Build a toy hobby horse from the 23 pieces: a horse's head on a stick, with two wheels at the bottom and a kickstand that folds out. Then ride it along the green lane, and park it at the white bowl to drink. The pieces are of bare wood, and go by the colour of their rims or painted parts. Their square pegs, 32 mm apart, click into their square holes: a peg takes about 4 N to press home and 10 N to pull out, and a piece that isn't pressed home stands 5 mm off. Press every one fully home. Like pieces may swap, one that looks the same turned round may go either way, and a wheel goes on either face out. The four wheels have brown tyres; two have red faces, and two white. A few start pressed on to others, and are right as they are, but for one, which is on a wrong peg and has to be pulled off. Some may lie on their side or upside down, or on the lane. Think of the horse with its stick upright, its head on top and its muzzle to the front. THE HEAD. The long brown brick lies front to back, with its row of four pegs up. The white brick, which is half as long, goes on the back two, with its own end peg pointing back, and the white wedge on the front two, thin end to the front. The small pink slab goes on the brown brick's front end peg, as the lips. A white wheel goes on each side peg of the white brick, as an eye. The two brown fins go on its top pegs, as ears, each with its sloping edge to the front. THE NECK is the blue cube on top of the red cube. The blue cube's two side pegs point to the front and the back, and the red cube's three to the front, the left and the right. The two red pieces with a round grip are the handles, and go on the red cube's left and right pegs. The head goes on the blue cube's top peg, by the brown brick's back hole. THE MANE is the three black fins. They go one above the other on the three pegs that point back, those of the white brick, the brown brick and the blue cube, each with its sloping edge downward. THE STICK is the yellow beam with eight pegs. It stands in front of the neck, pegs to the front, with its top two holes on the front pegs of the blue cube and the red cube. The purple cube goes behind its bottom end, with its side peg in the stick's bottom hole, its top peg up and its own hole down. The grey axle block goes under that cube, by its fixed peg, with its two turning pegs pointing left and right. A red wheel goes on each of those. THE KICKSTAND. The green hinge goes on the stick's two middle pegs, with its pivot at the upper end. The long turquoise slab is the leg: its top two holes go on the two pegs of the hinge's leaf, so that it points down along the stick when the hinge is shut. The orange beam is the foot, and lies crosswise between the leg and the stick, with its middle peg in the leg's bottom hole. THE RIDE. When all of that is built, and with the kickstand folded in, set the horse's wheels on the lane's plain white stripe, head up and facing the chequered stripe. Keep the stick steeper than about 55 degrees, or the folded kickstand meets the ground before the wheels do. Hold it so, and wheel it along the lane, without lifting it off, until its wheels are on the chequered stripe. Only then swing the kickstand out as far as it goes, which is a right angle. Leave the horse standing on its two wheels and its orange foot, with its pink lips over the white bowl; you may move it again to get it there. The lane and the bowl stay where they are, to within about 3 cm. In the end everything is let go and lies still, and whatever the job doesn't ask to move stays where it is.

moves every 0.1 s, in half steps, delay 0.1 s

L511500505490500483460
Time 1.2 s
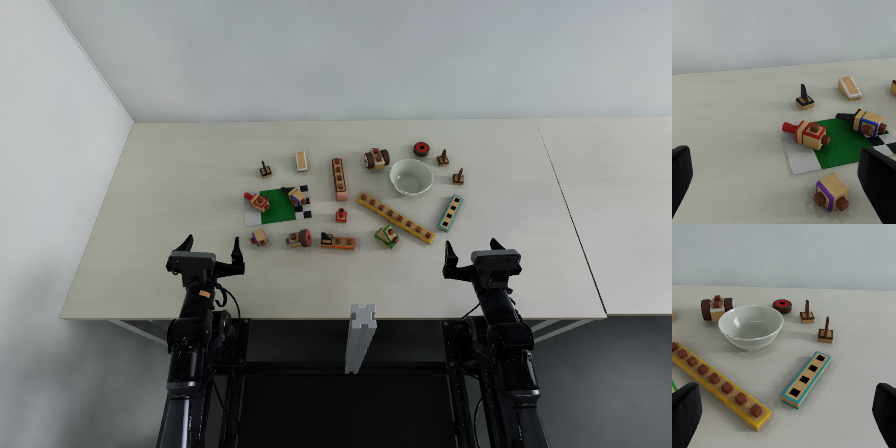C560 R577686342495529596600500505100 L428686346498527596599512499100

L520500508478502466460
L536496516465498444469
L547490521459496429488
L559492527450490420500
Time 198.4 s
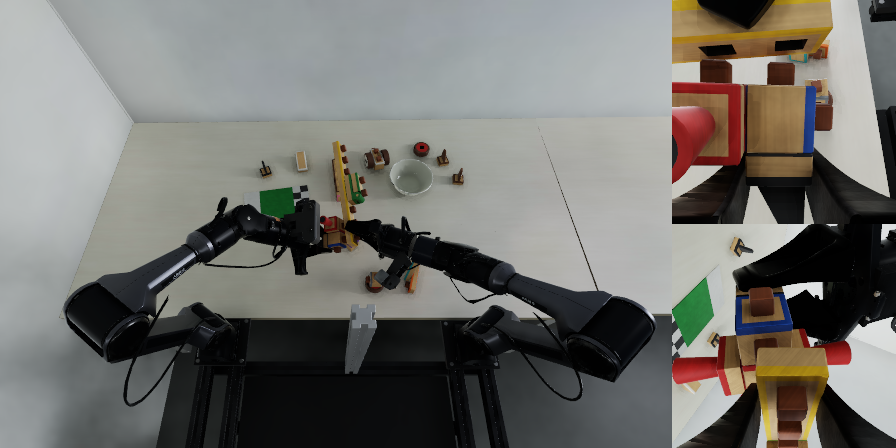C560 R507672345414526544464408484031 L495685341568572514501518402031

R498502497 L502494503
R498502497 L501496502
R498502497 L501496502
R498502497 L501496502
R498502497 L501496502
R498502497 L501496502
L501496502
hold
R501506502497500500490 L483490490501502502490
R506510505497504500490 L465484478
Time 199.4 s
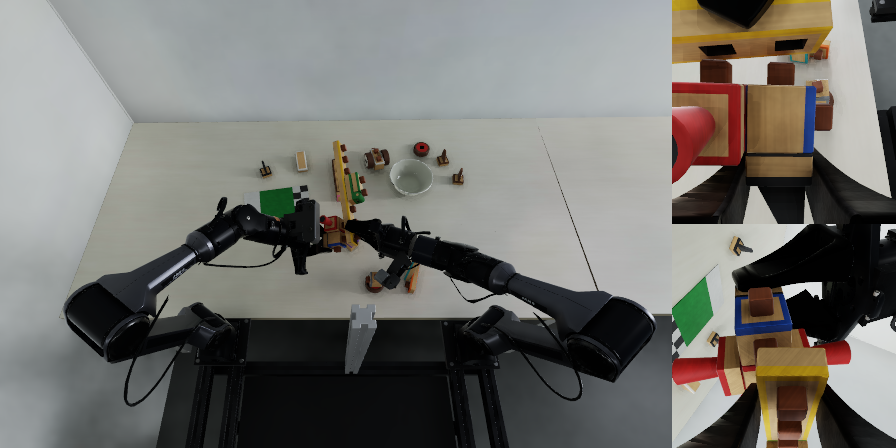C560 R507671345414525544465408484031 L495685342568572514501518402031

R506510505 L474486477
R507514507 L487496478500506503490
R508512511498506497490 L492514479496508508490
R510512510498506497490 L494516477496508508490
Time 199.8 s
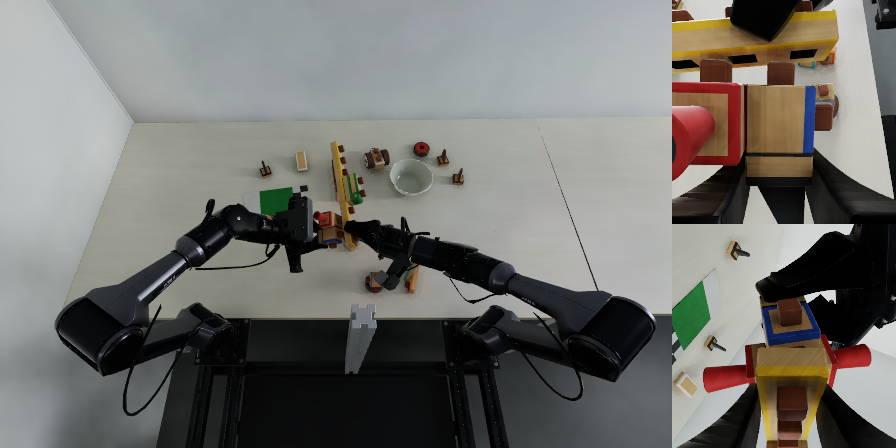C560 R507671344413525543465408483031 L493680342569570518504522402031

R510512510498506497490 L494516477495508506490
R510512510498504497490 L494516477495508506490
R510512510 L494516477495508506490
R506508508 L494516482496506505490
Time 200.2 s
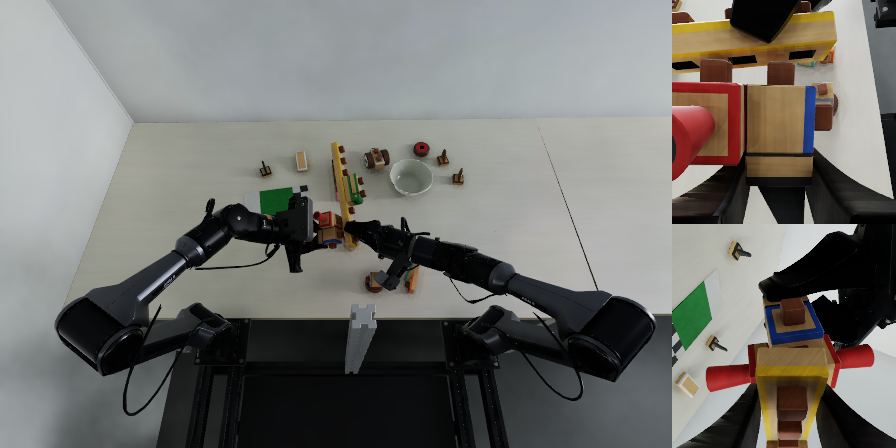C560 R507672344413526543464408484031 L493680341569570517502521402031

R505504507 L495514486496504505490
R503500505 L494512492
R502498503 L495510493
L497508495
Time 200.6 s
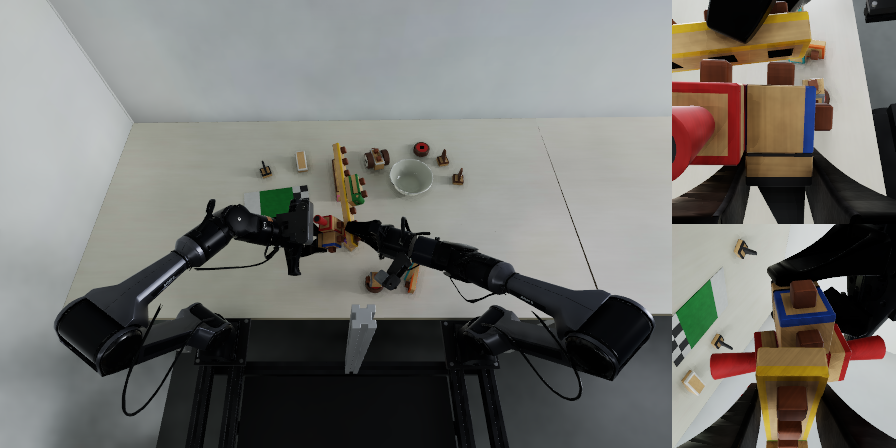C560 R508673345414527544464408484031 L492681340568572515500520402031

L499504498
hold
hold
hold
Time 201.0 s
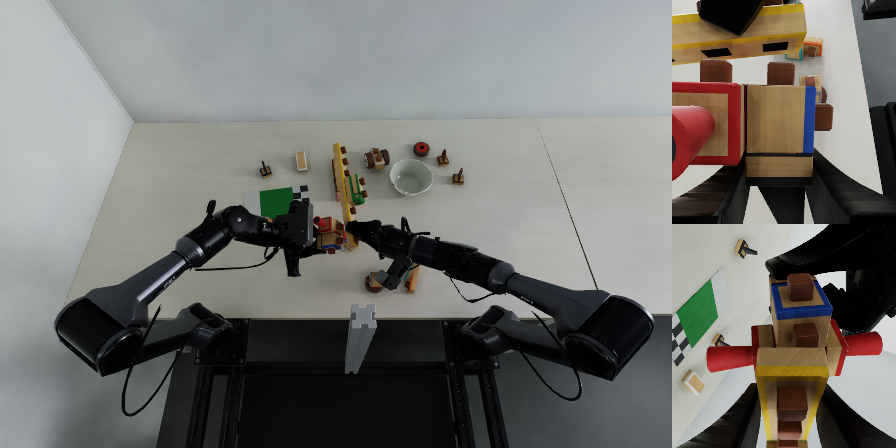C560 R508673345414527543463408484031 L492682339568572514500519402031

L498510501500500497490
R499496498500502503490 L496520501
R499496498 L498514501
R499496498 L503502508
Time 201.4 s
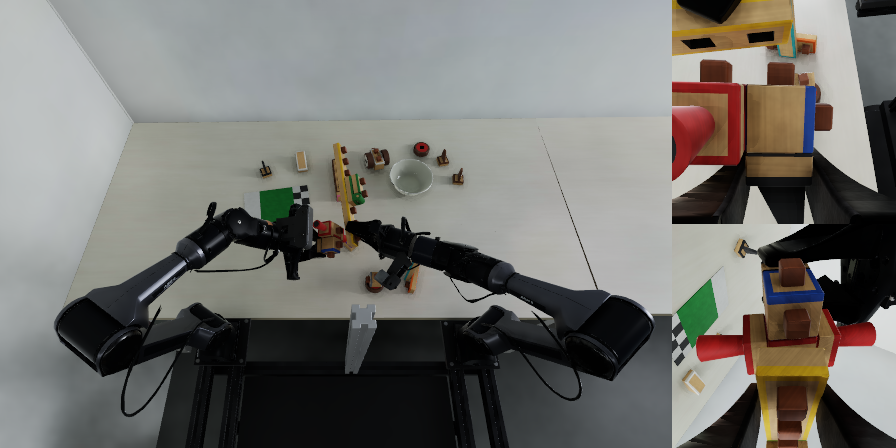C560 R508673345414527544464408485031 L492684338568572512498518402031

R498498497 L504496509
R499498496 L503496510502496496490
L503496510
L501496509
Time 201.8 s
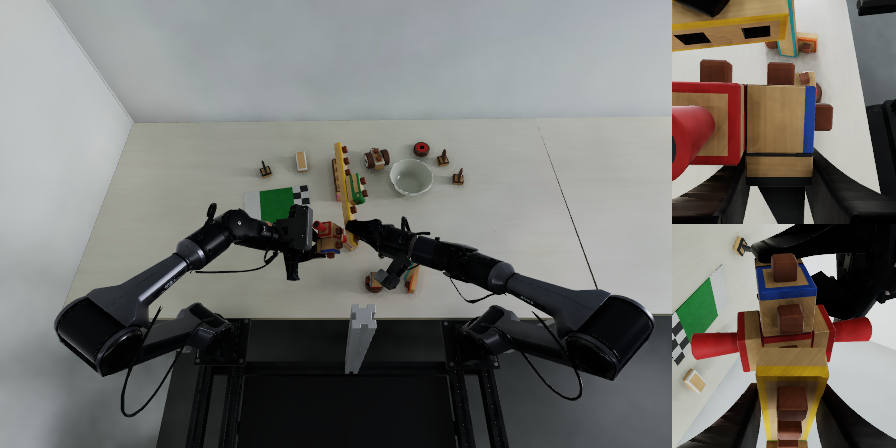C560 R508673345414526544464408486031 L492684338568572513498519402031

L501498509
L500498507
L501500504
hold
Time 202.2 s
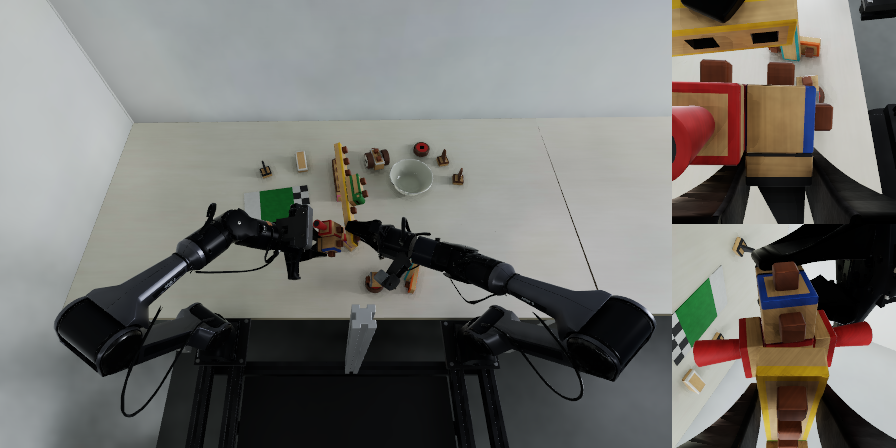C560 R508672345414526544464408485031 L492684339569571514500520402031

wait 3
L503496500497500502490
L506490501496502505490
L508490501
L511490502
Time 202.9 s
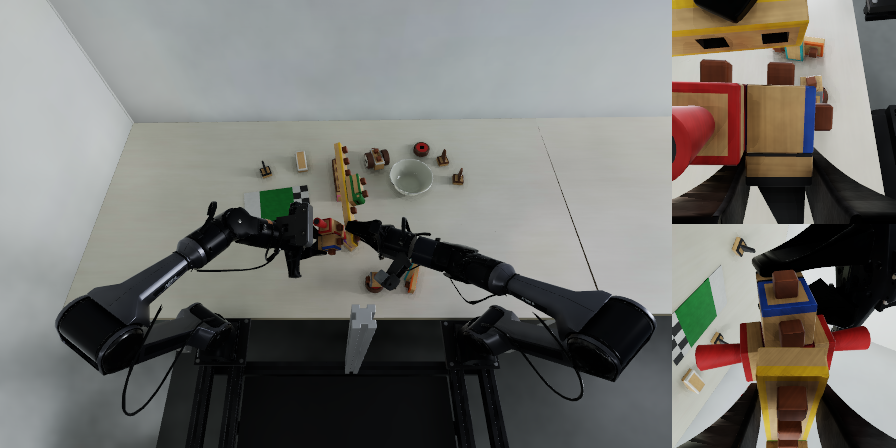C560 R508672345414526544464408485031 L493683340568572515501519402031

L512494496
R499502498 L511494495
L510496497
R499500498500498500490 L510496503500502500490
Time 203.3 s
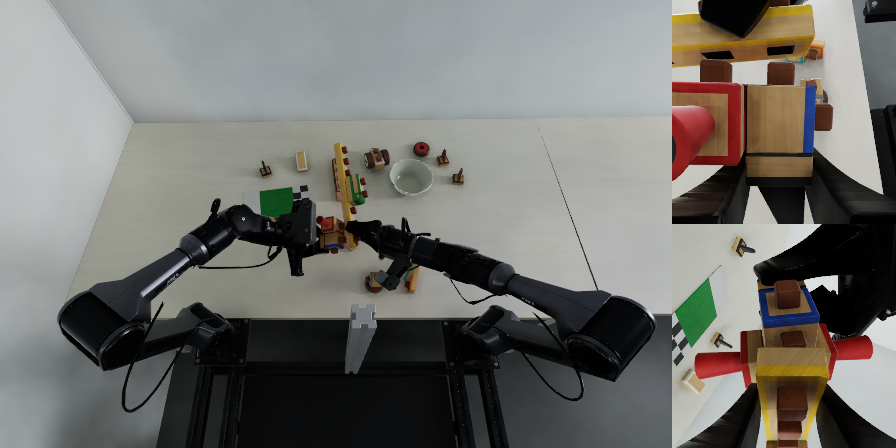C560 R508673345414526544464408485031 L494683340568572513500518402031

R497498500 L509498509
R496496498 L508500514
R496494498501498502490 L511500519503500498490
R495492496 L512498524
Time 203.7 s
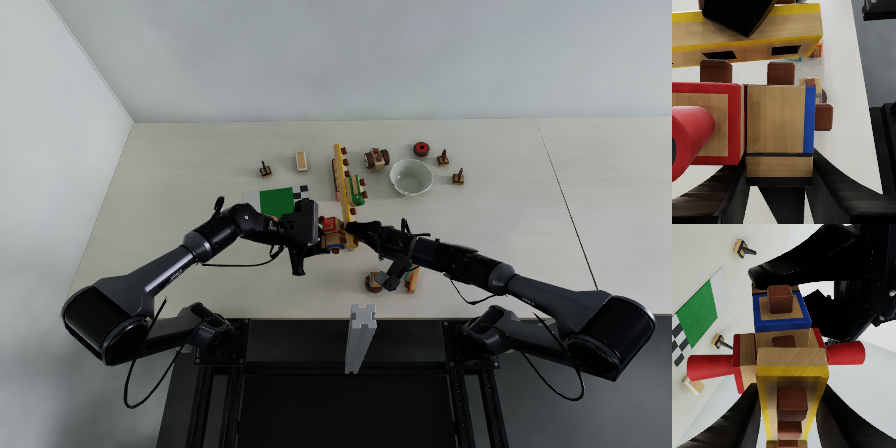C560 R508673344414526544464408485031 L495684341567573512499517401031

R495492496 L511494519
R496492498 L509492513
R494492499 L506490508
R494492499 L506488505
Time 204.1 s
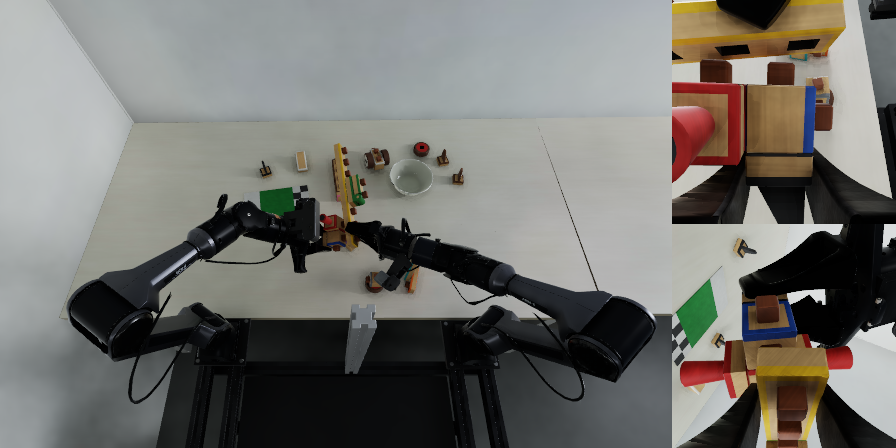C560 R508673344414526544464408485031 L495685342567573513500517402031

R496492498 L506488505
R497494500 L506488505
R497494500 L506488505
R496494498 L505490504
R496496498 L505492504
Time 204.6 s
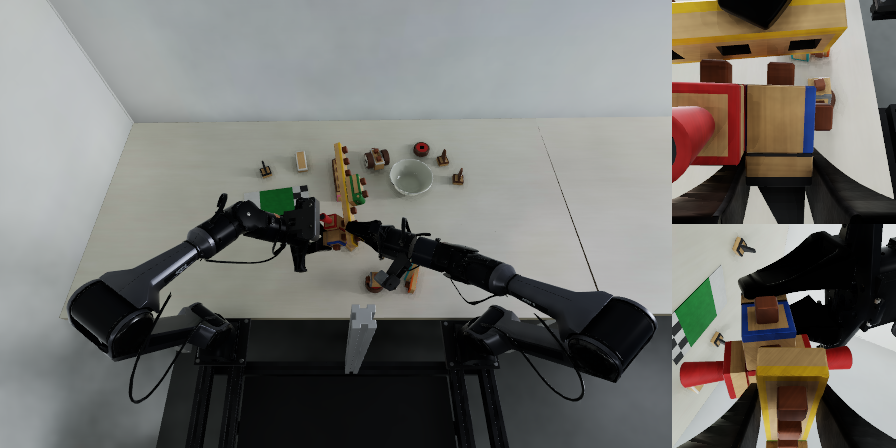C560 R508672345414526545464408485031 L495685343568572513500518402031

R496498498 L504494502
R497498495 L503494500
R497498495 L503496500
R500502500 L487494485501502502490
R502506503498500501490 L470492468502504503490
R502506503 L475492469
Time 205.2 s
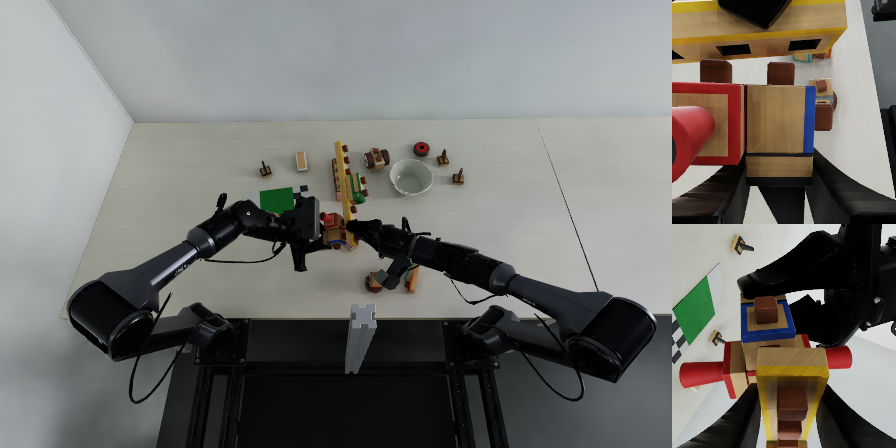C560 R507671344414524544466408484031 L494683343568572515500520402031

R503512505 L485500476
R505514507497504495490 L492512481495504503490
R506514508497504495490 L492514486
R507514507497504495490 L492514486
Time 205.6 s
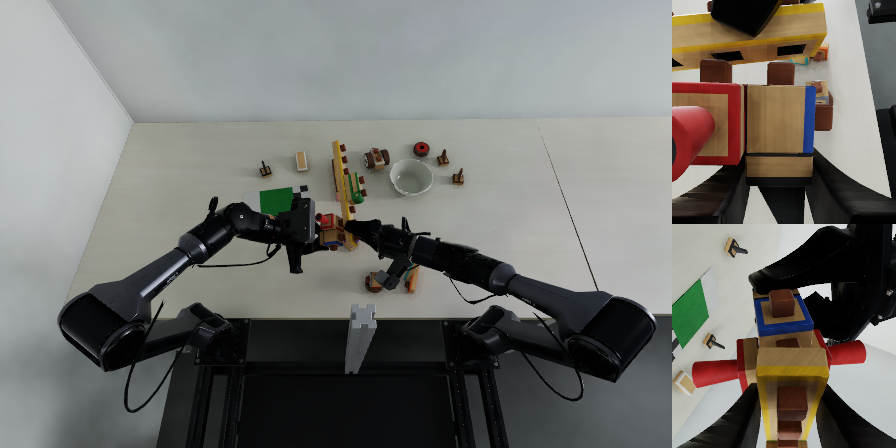C560 R507671344413524543466407483031 L493681341569571515500521402031

R507514507498504497490 L492514486
R506512508 L491514487
R503512505 L491514487
R505510504 L492512489
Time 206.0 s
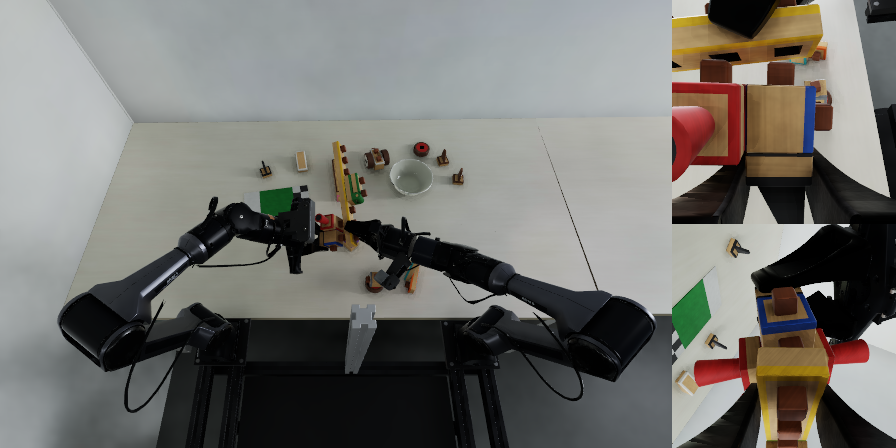C560 R507672345414525544465408484031 L493682341568572514499520402031

R504506502 L494510492
R504504502 L497506495
R503502500 L497502500
hold
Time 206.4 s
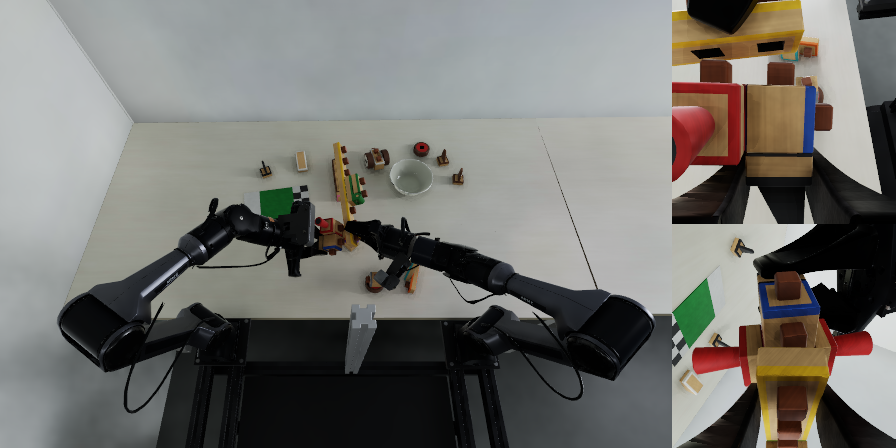C560 R507672345414526544465408485031 L493683339568572512498519402031

hold
hold
hold
L498498497501498502490
L497496492501496502490
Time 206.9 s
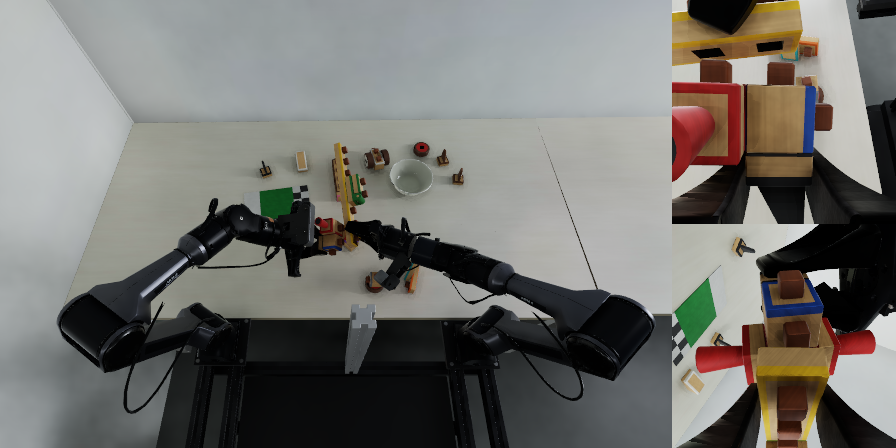C560 R508673345414526544465408485031 L493683339568572512498519402031

L502496496
L510496500
R499500498 L511494505
R498500497 L511492505
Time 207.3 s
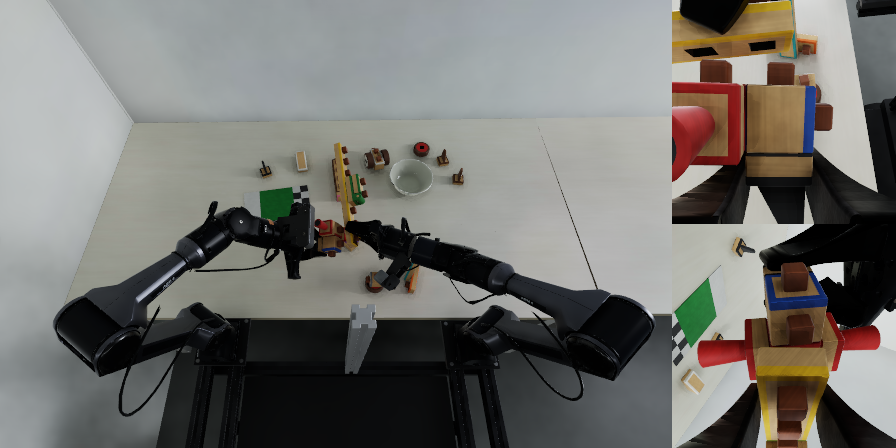C560 R508673345414526544465408485031 L493683338567573513498519402031

R497500495500498500490 L511494512
R497500495 L513496518
R495498493 L513500525
R495496493 L514502527503496498490
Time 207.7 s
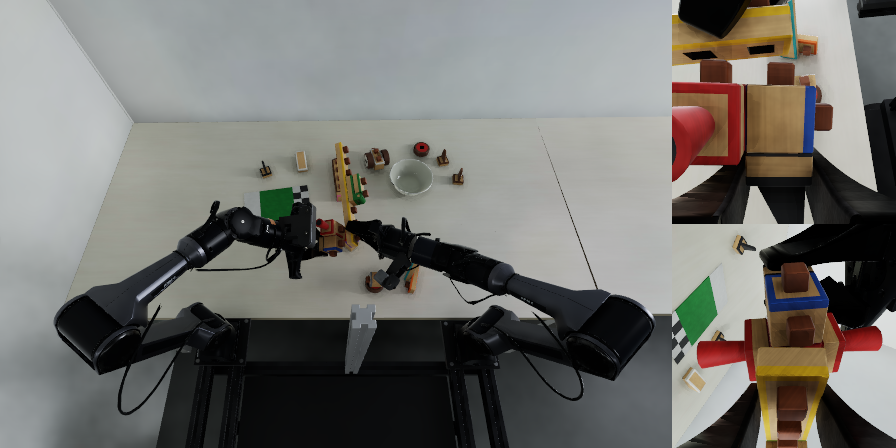C560 R508673345414526545464408485031 L493683338567574513499518402031

R495494493503496500490 L515502531
R495490493 L516504533502496496490
R493490493 L514500527
R493490493 L511496519
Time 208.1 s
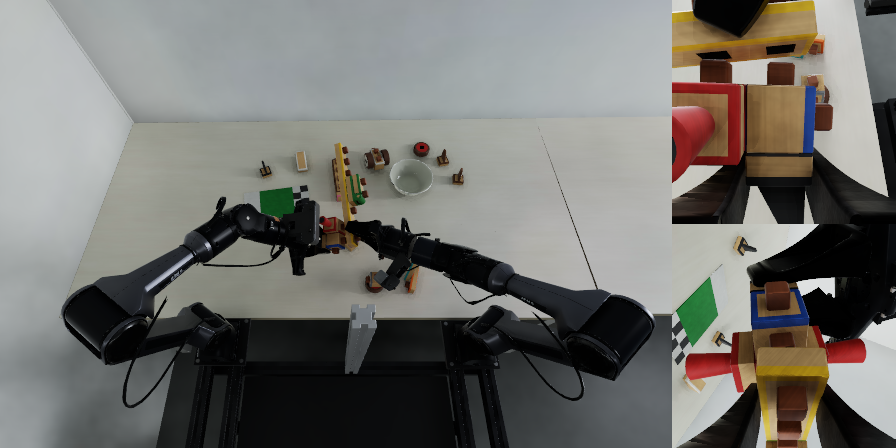C560 R508673345415526545464408485031 L495685341566574513498519402031

R494492495 L509492516
R494490495 L508490514
R494490495 L509490513
R494490495 L508492511
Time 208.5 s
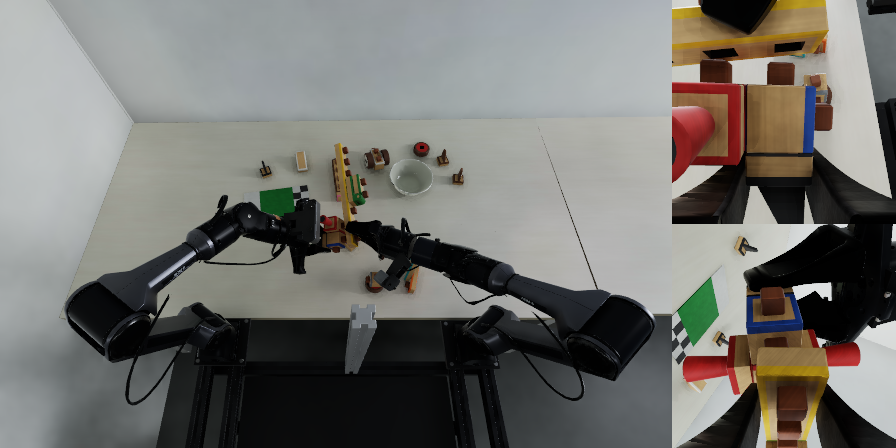C560 R508673345415526545464408485031 L495685342566574513499519402031

R494490495 L506492508
R494492495 L505492507
R494494495 L505494504
R494496495 L504496502
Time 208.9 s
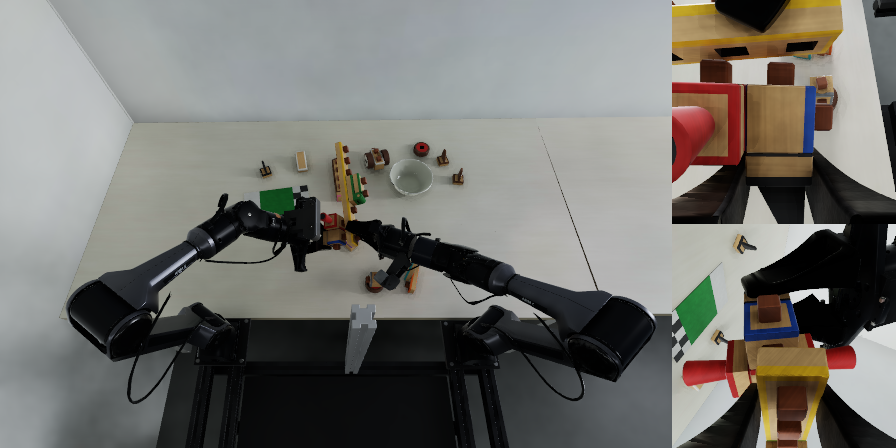C560 R508672345415526545464408485031 L495685343567573514500519402031

R495496493 L503496500
R495496493 L503496500
R495496496 L503496500
R499500498 L491496487
R501504502497500500490 L480496475500502503490
R501506502 L477500477
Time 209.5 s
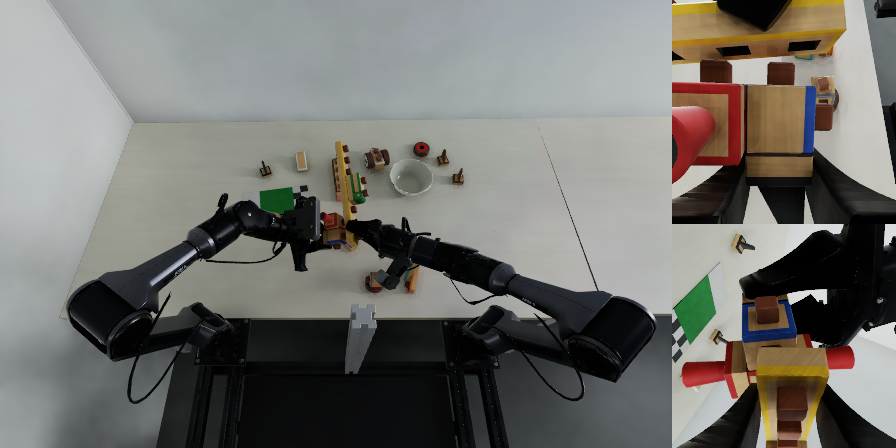C560 R507671345414525544465408484031 L495684343567573515501520402031

R503510505 L474506481
R505510507 L475510479494494509490
R505510507 L476510473489486515490
R506510508 L479508471482478520490
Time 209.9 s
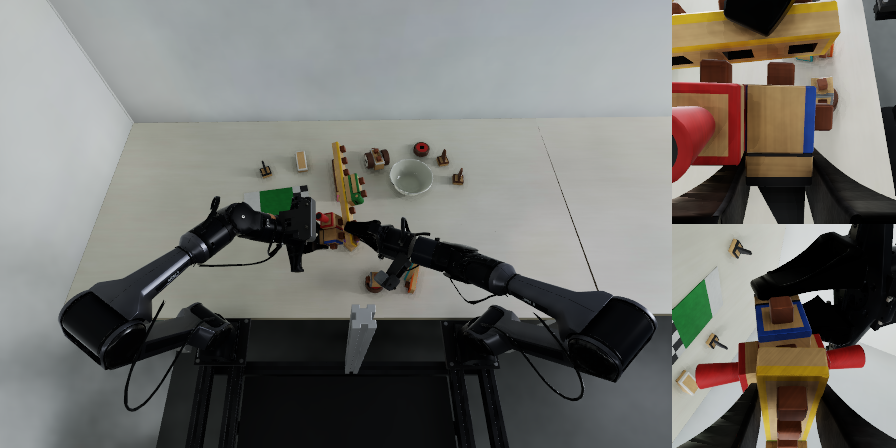C560 R507671344413525543465408483031 L493682342567573517502520402031

R506510508 L483504473485476523490
R506508508 L484506482488482518490
R505506507 L482510488494490512490
R505504507 L481514491497498510490
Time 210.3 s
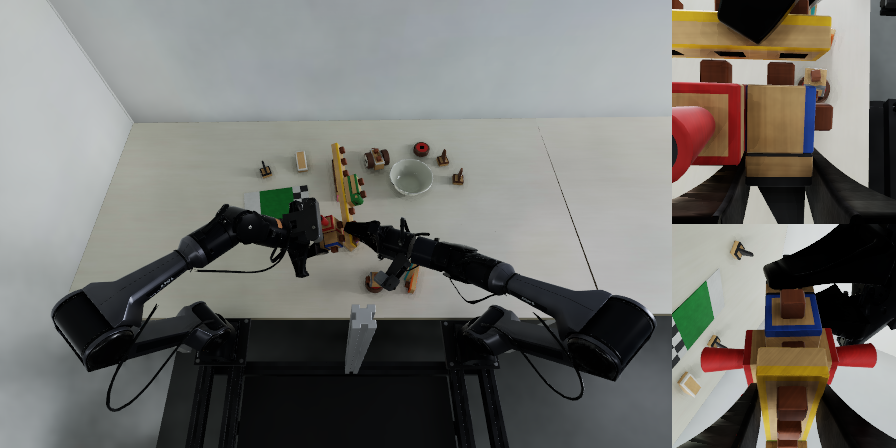C560 R507672344414526543464408484031 L493681339559579518512514402031

R506504505 L484514492499500508490
R505504504 L484512492499502508490
R502504503 L484512492497500507490
R503504500 L488510494
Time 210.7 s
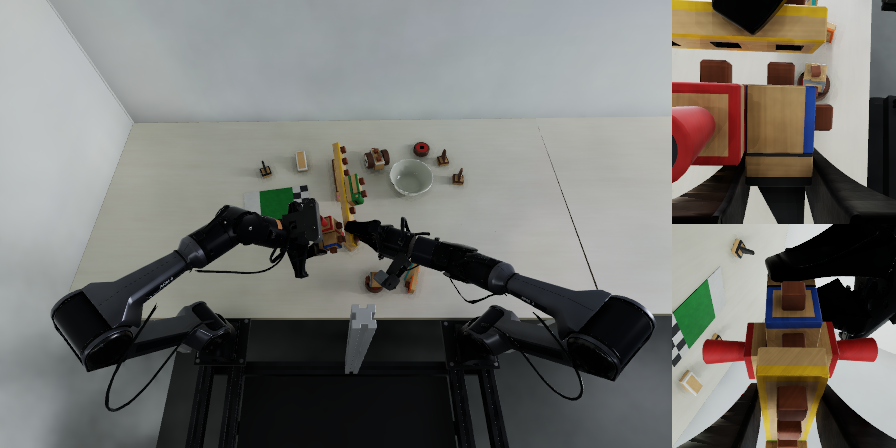C560 R507672345414526544464408484031 L492681338557580518512514402031

R503502500 L492508496
L493508497
L496508498
L498506497
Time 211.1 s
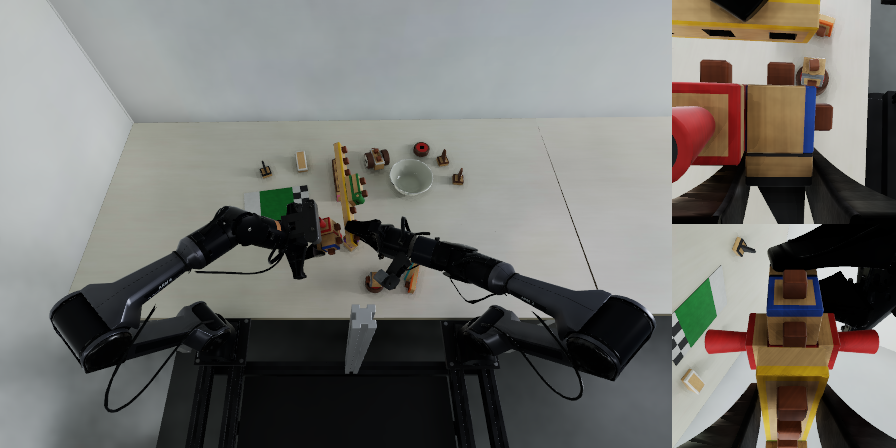C560 R508672345414526544464408485031 L491682338556581518512513402031

L499502498
hold
hold
hold
R499500498 L498500504503506510490
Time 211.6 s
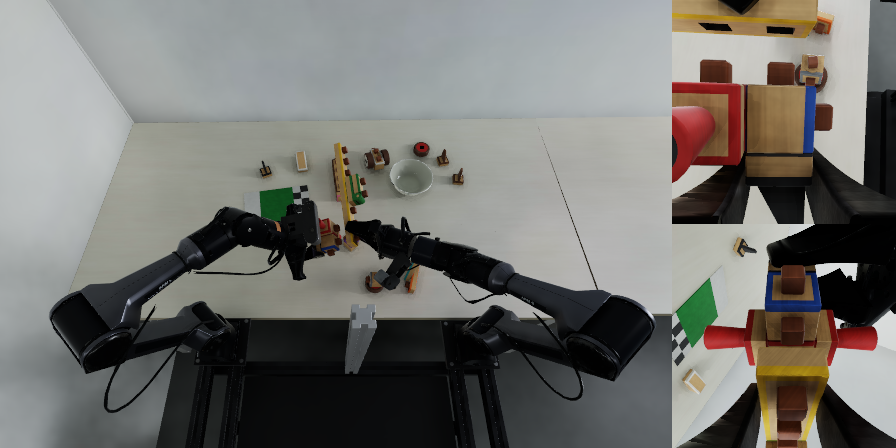C560 R508673345414527544464408485031 L490682338556581517512513402031

R498498497 L497498507504512519490
R498498497 L499496508506518525490
L500496510504520527490
R498496497 L502498506503514518490
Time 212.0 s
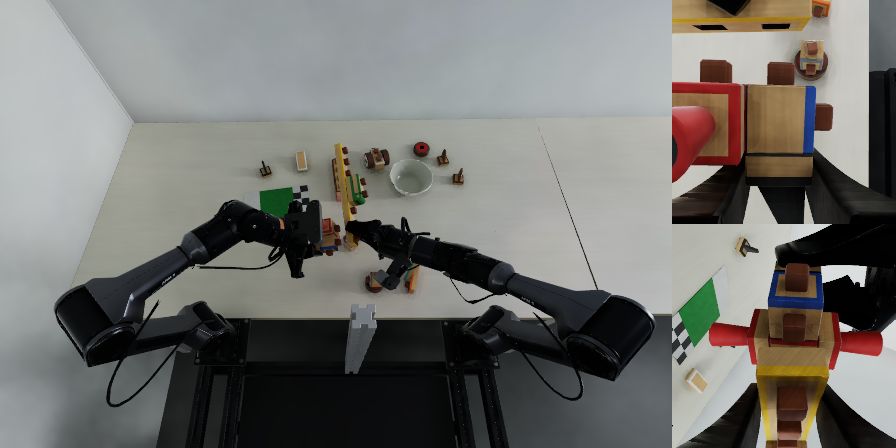C560 R508673345415527544463408486031 L490682338549586516504516401031

R498496497 L505498504501508509490
R498496497 L507500503
R499496498 L507500503
L507500503
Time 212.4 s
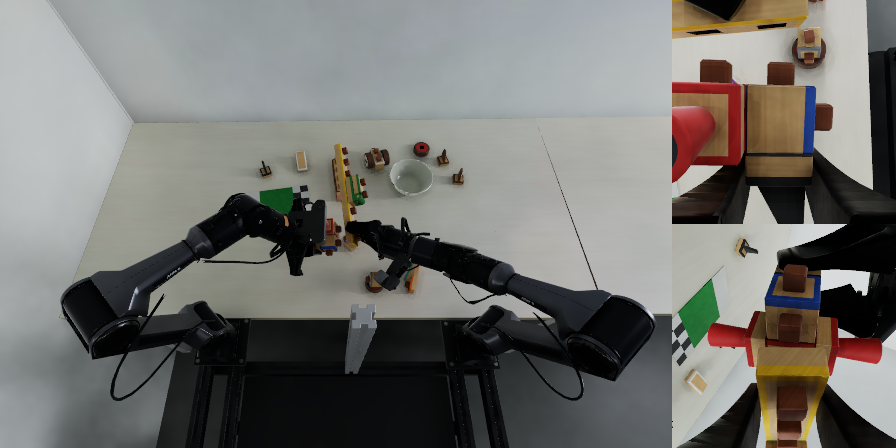C560 R508673345415527544464408486031 L489682339545588515499517401031

L507500503
L507500503
L504500502
hold
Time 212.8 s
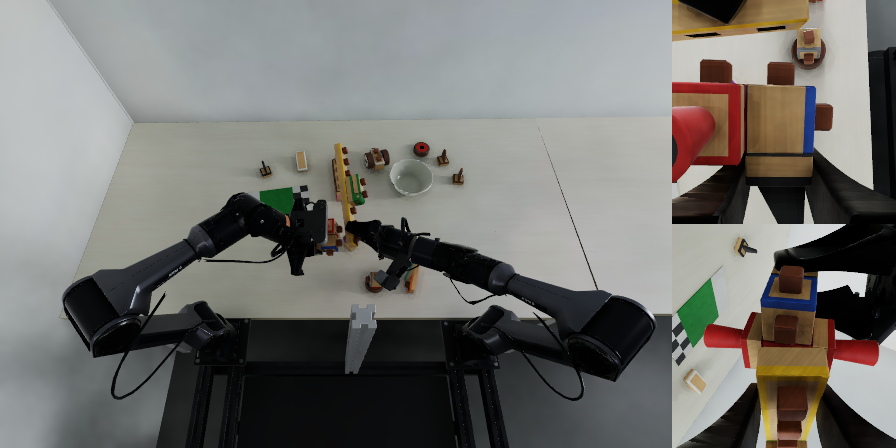C560 R508673345414527544464408486031 L490682339544588514498517401031

hold
hold
L508502497
L514502492497502500490
L515500497
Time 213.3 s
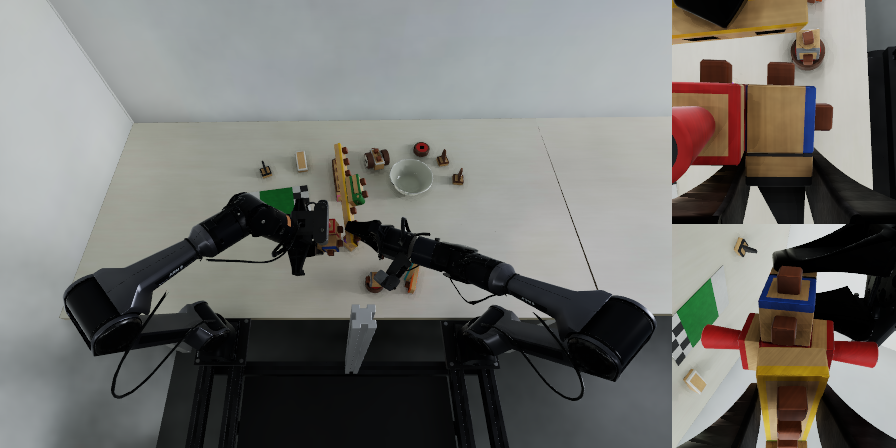C560 R508673345414527544464408486031 L491682338544589513497516401031

L513496501
L511494502
R499502498 L510494500
L505492504
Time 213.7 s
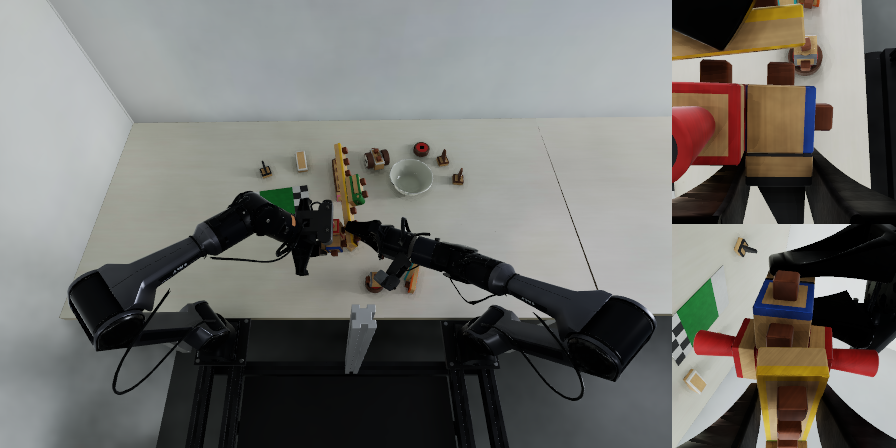C560 R508673345414527544464408485031 L493681338544589513497516401031

R499504498 L502490506
R499504498 L501484512
R499506498499498498490 L502478516
R498508497 L501472519504498495490
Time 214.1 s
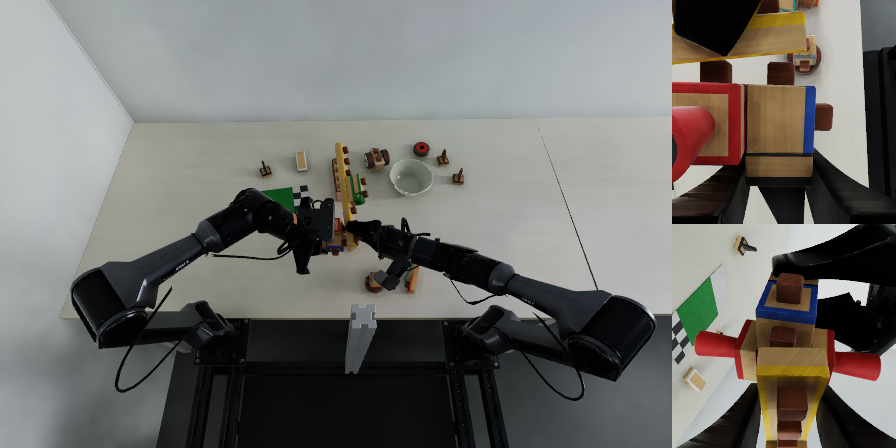C560 R508673345415526545464408485031 L493681339543590511497514401031

R499510496 L502468523505498494490
R499508496 L504474519505498494490
R498508497 L505480514504498495490
R499510496 L505484514503496493490
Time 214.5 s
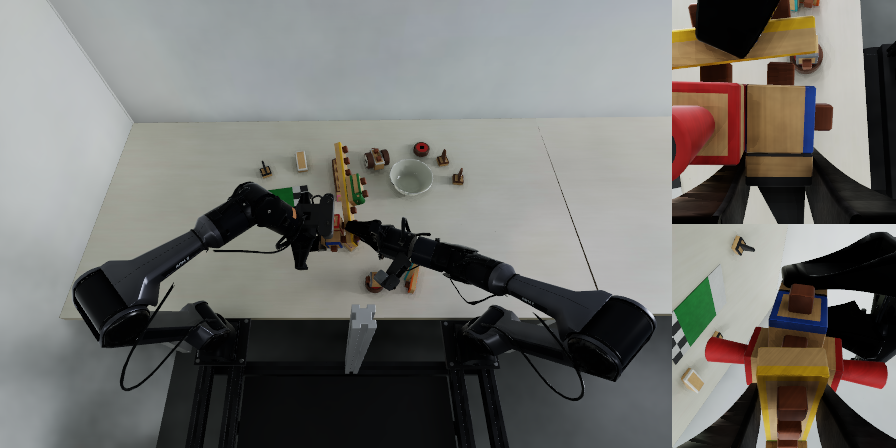C560 R508672345414526545464408485031 L492679340542590511495515401031

R499512496 L505484514504496492490
R500510497 L505484514504496492490
R499510498 L505484514504496492490
R499510498 L505486514504496492490
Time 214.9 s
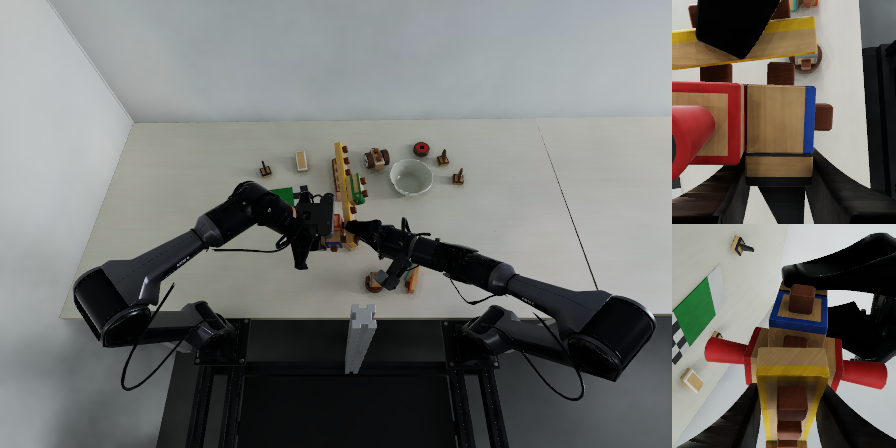C560 R508672345414525545465408485031 L492679340543590511495514401031

R500510497 L505486514505496494490
R500510497 L504488512504496495490
R499510498 L505488511504496495490
R499510498 L505490511504496495490
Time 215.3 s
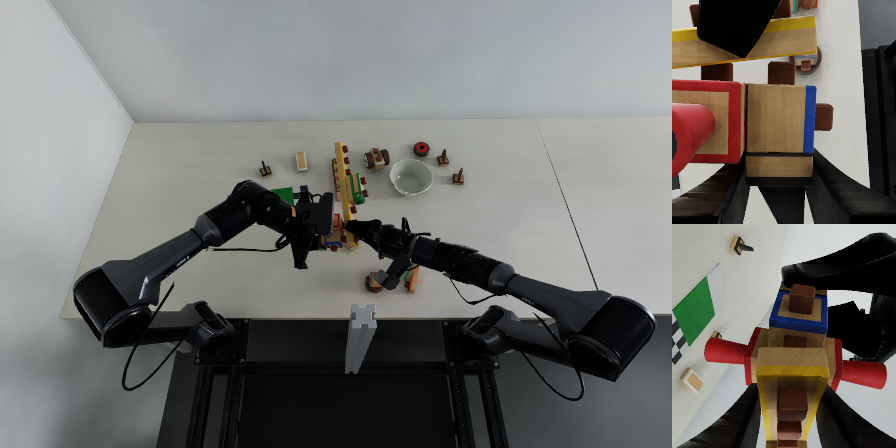C560 R508672345414525545465408485031 L492678340543590511495514401031

R500508497 L504490509504496495490
R500506497 L506490508504496495490
R500508497 L506490508
R499508496 L505492507
R498510494 L502494503
R498510494 L502494503
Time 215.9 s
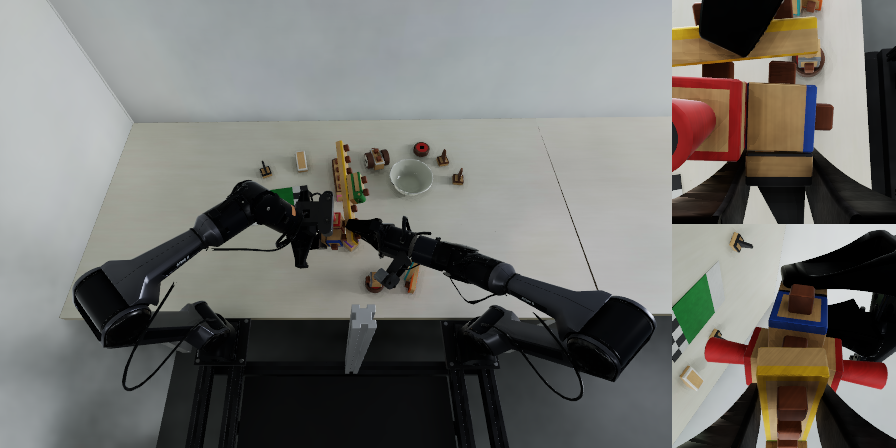C560 R508672346415525545465408485031 L493678341544589511497514401031

R498510494 L502494503
R497510492 L507494500504496492490
R496510491499496498490 L512496496505494487490
R495510489 L515500494503492483490
R495510489499494498490 L516502491500490483490
R496512488500494497490 L519502492499490481490
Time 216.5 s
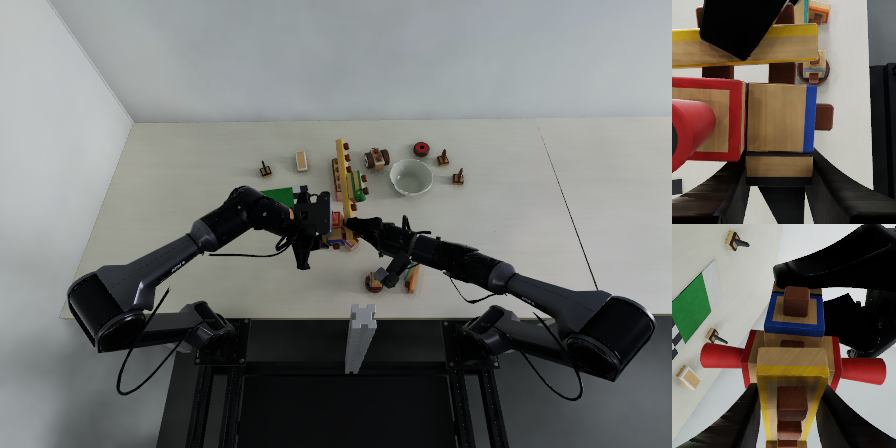C560 R508671346414524546466407485031 L494678340549586515502516401031

R495512486499494496490 L520502491496490481490
R492518481498492494490 L529492492499492478490
R489524474498490494490 L538478495501492474490
R485524469500486493490 L540466504507500475490
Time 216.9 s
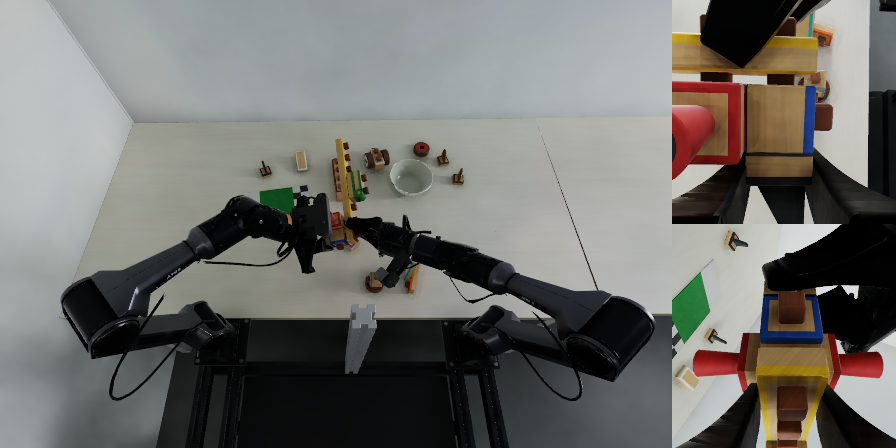C560 R508671346414524545466407485031 L496679339556581517511513402031

R482526464500484493490 L541454513513504476490
R483524466498484494490 L535458512514504478490
R483524466498486494490 L531462510511500475490
R483522466498486494490 L536458506508494477490
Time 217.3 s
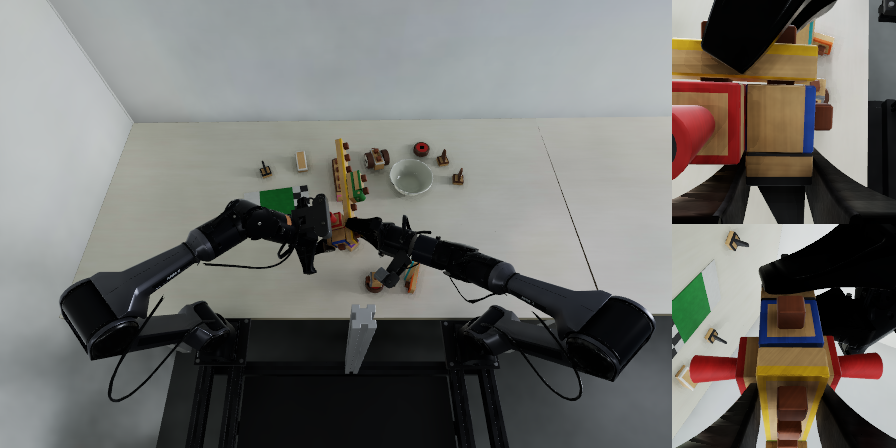C560 R508671346414524545465407484031 L497679339559579517511513402031

R483520466498486494490 L538452502504490482490
R484520467498486497490 L540448504505494487490
R484518467498486497490 L537444508509500491490
R488510476499490498490 L526464506506502491490
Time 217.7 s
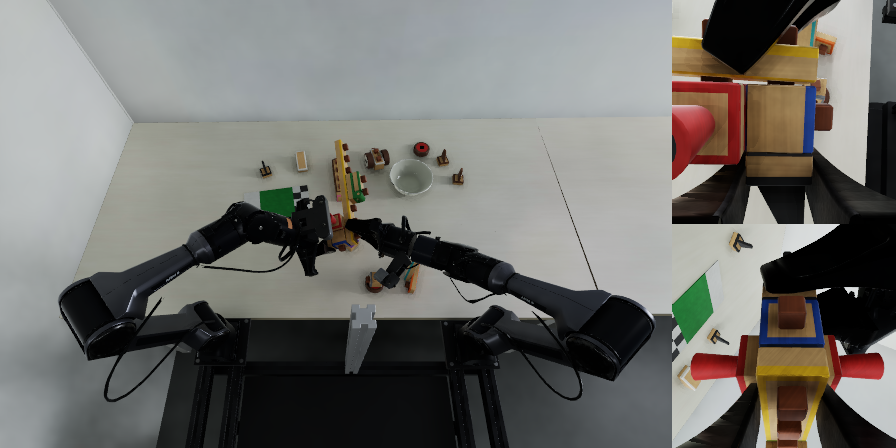C560 R508671346414525545465408484031 L497679339557580518513513402031

R496504488497496500490 L516484506505504489490
R501502494498500501490 L500502503501502494490
R504500499498502501490 L488518496497502500490
R502504499 L489514495
